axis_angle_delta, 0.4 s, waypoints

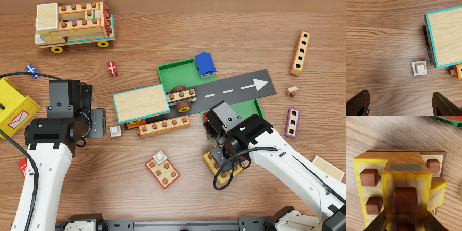R 193 -120 86, 0 0 -100, 50 -86 0, 31. L 285 251 169, 42 1 -91, 1 -100 0, 60. Camera 31 40 899, 34 -1 -94, -2 -100 0

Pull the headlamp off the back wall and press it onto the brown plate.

right position: 0.4 0.1 0.0; rotation: 0.94 -0.25 0.22 0.8; gripper: 0.0
left position: 0.0 0.0 0.0; gripper: 6.1
